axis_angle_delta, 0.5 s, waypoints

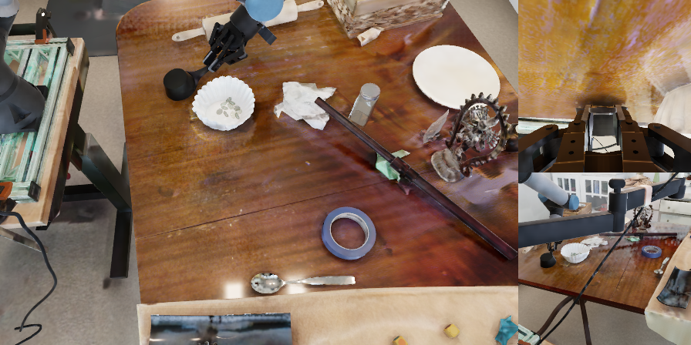R 503 96 45, -71 -41 -57, 50 -87 0, 20. Camera 581 -595 738, 3 46 -89, 100 -6 0

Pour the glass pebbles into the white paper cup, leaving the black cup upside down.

position: 0.1 0.0 -1.0; rotation: 0.55 -0.84 0.00 1.2; gripper: 0.0
